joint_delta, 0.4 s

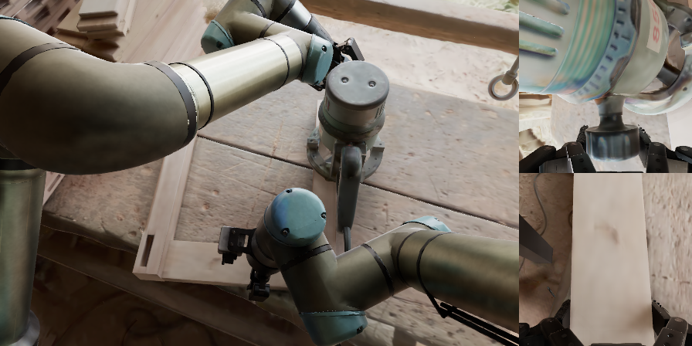R joints 122 -73 133 -162 -79 121, 304 99 13, 8 27 -96, 100 2 9, 80. L joints 65 -48 76 -128 -135 -20, 666 -65 142, -19 -69 -70, 7 70 -71, 53. Camera 71 -1 768, 50 14 -85, 14 -99 -8

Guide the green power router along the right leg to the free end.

R500500500500500500460 L504508483510499504460
